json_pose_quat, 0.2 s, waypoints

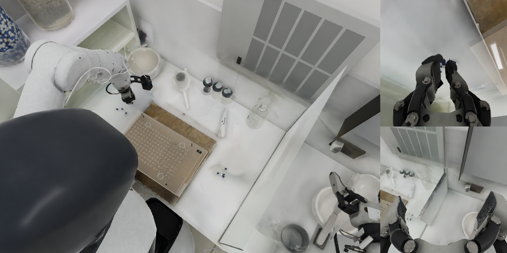R 460 -438 474, 88 39 -26, 40 -92 -3, 120. L 426 370 56, -1 1 -100, -58 -82 0, 4. Camera 143 -190 999, 33 24 -91, 59 -81 0
{"right": {"position": [0.460, -0.438, 0.474], "rotation": [0.134, -0.780, -0.153, -0.592], "gripper": 0.120}, "left": {"position": [0.426, 0.370, 0.056], "rotation": [0.001, -0.953, 0.303, 0.007], "gripper": 0.004}}

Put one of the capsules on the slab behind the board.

{"left": {"position": [0.479, 0.237, 0.065], "rotation": [0.000, -0.989, 0.150, 0.001], "gripper": 0.000}}
